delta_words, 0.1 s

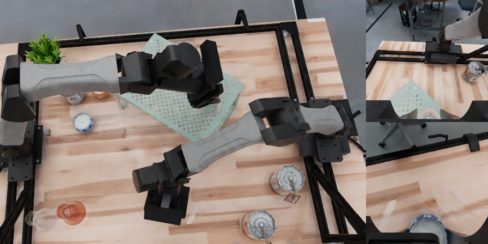R -41 968 89, -11 85 -52, -99 -2 17, 60. L 83 755 336, 84 53 12, 14 -1 -99, 38. Camera 993, 0 95 33, 100 0 0

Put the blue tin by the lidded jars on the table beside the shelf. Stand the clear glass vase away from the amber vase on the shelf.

R right 3 down 2 tipright 1 close 6 L right 1 up 3 tipright 1 close 6
